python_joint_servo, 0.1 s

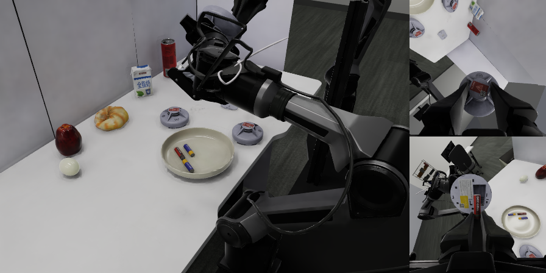R joints 40 80 -84 48 62 -17, 179 28 403, 2 87 -50, 76 -34 -56, 13. L joints -5 42 -42 -77 52 -56, 189 119 393, 54 -83 -14, 65 30 70, 44. Camera -159 683 651, 43 -67 -60, -84 -54 -1
right.servo_j([0.691, 1.392, -1.467, 0.832, 1.083, -0.301])
right.gripper.move(0.013)
left.servo_j([-0.094, 0.725, -0.740, -1.336, 0.912, -0.979])
left.gripper.move(0.044)

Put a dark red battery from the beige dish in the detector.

right.servo_j([0.698, 1.388, -1.460, 0.845, 1.061, -0.314])
right.gripper.move(0.000)
left.gripper.move(0.020)
